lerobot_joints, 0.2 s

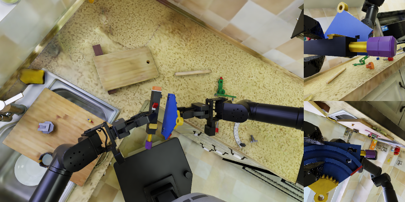R joints -74 -65 122 -99 60 -2 -59, 368 -109 165, 21 97 10, -40 -1 92, 38. L joints -44 49 -65 -92 -68 -35 29, 397 -33 170, 7 -100 -6, 32 8 -94, 32. Camera 363 79 799, 13 -20 -97, -36 -92 14
{"right_j1.pos": -74.5, "right_j2.pos": -65.1, "right_j3.pos": 121.7, "right_j4.pos": -98.6, "right_j5.pos": 59.6, "right_j6.pos": -1.7, "right_j7.pos": -59.3, "right_grip.pos": 41, "left_j1.pos": -43.6, "left_j2.pos": 48.7, "left_j3.pos": -65.1, "left_j4.pos": -92.5, "left_j5.pos": -67.8, "left_j6.pos": -35.1, "left_j7.pos": 29.0, "left_grip.pos": 35}

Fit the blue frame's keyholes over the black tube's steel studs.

{"right_j1.pos": -74.4, "right_j2.pos": -64.3, "right_j3.pos": 121.4, "right_j4.pos": -98.2, "right_j5.pos": 59.8, "right_j6.pos": -1.6, "right_j7.pos": -60.2, "right_grip.pos": 0, "left_j1.pos": -43.5, "left_j2.pos": 48.3, "left_j3.pos": -65.0, "left_j4.pos": -92.8, "left_j5.pos": -67.8, "left_j6.pos": -34.7, "left_j7.pos": 28.5, "left_grip.pos": 0}
